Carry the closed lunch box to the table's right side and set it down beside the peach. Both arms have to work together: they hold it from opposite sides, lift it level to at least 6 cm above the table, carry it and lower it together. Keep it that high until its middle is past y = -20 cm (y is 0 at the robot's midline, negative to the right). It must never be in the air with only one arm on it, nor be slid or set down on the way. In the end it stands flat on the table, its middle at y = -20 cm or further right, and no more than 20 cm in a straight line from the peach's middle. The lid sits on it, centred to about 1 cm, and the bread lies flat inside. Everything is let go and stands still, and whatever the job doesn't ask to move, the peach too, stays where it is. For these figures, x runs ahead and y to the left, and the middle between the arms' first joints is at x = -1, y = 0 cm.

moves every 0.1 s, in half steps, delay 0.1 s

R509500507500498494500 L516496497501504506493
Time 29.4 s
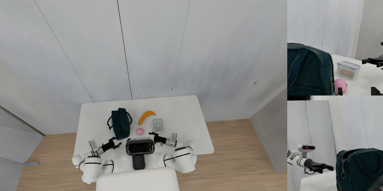C556 R505818362403502526526514596060e566776312 L447819355583515554555486418059e417777290

R521502514501496486500 L531490495503506512493
R536506523504494478491 L555486493506510521481
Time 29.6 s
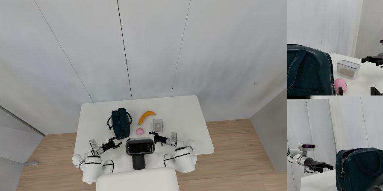C556 R507817363403506524525512596060e567776312 L449817355584518552554489417054e421778289

R548508528504494472490 L571486496508514525484
R534504521504496480493 L552490498507510515490e526502458
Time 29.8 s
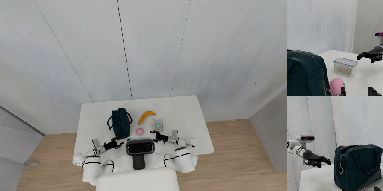C556 R511818366404515522524509597052e568775311 L456816355584525548550496413040e426779286

R534506521502494478491 L544492504507506517482
R542510526500492472492 L551498508506510527484
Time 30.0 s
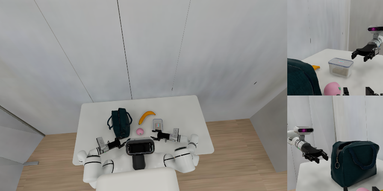C556 R514819367404521520522508597049e570774312 L461816355584529546548501412033e428779282

R540504529506494476495 L549494510506510521489
R538508525504494476492 L545502516506508521484
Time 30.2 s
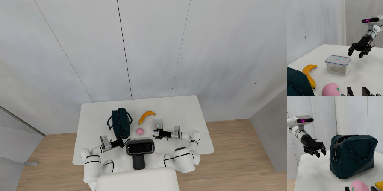C556 R518819371406529519521504598044e572773314 L467815356584534543543507410023e429779279

R544512528502492472493 L554506523508510527485e493498489
R540508527504494476495 L547502520508510521491
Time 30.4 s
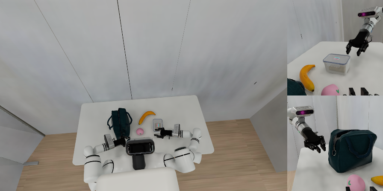C556 R522820373409538517519502598039e574772316 L473815358582540541539513409008e429779278

R538508525504494478500 L540508525506510521492
R540512525502494474500 L549514536506512525494
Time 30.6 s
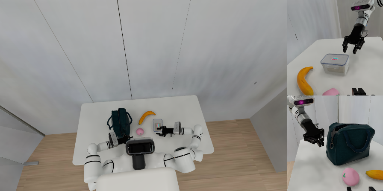C556 R526821375412544515517499599038e576770318 L476817360580546539535516408002e428779279

R540510527502494476500 L553506537508512521500e486502529
R538510527504494478500 L547512538508510521500
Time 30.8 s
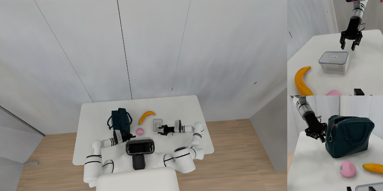C556 R530822378415551514515498599038e578768320 L483817364578550537530521407000e428779282

R540512527504494476500 L545520544508512525500
R542512528502494476500 L552516547508512523500e487498561
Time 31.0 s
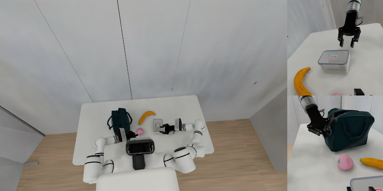C556 R534824380419558513513495599038e579766323 L487820368575556535524526406000e427779287

R540512527502494476500 L550518550508512521500e484494567
R540512527502494476500 L542524554510512523500
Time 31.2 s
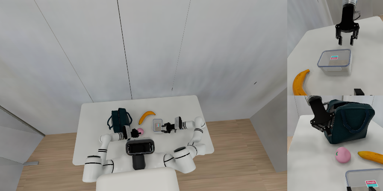C556 R537825383424564511510494599038e580764326 L492821373572561533519529406000e426779294

R538512527504494478500 L544524556508512523500
R527508518503496486500 L535510535505508512500e491486557
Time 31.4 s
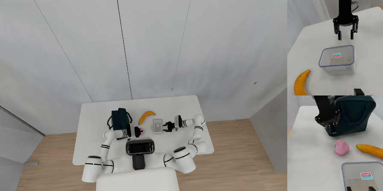C556 R541827385429570511507492599038e581762328 L496825378568566532513533406000e426778300

R521506516501496486500 L531510533505508510500e483482555
R523510514501496486500 L521520538505506514500
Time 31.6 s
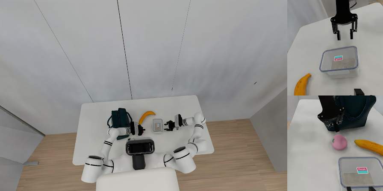C556 R543827386432573510506492600038e581760330 L499826381567568531509534406000e426776306

R523506518503496486500 L525516540507506513500
R519508512501498488500 L524510530505506508500e498478550
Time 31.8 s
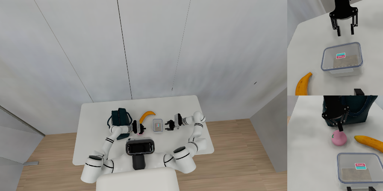C556 R545828388435576510504491599038e582759331 L501828385564570532506536407000e426774311

R515504511501498492500 L518508524503504508500e488476547
R513504509500498494500 L510506523503504508500
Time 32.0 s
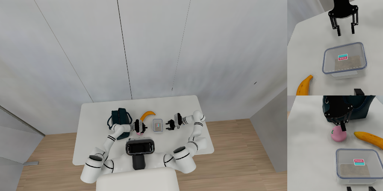C556 R547829389437577509503491600038e582758332 L503829387562572531504537407000e426772316

R511502507500498494500 L508506519503504506500
R508502505 L507504515
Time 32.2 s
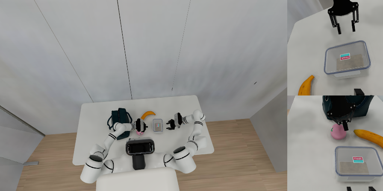C556 R548829390439579509502490600038e582757333 L504830389561573531501538408000e426771318

R506502504500500496500 L507502513e488480529
R508502505 L509502511500502502500e483476531
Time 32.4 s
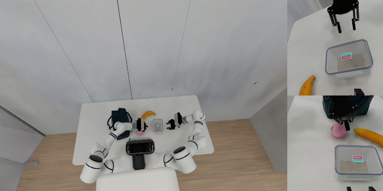C556 R548829390440579509502490600038e582757334 L505830390561573531501538407000e426769321

R506502504500498496500 L501504514
R506502504 L505504512502502504500
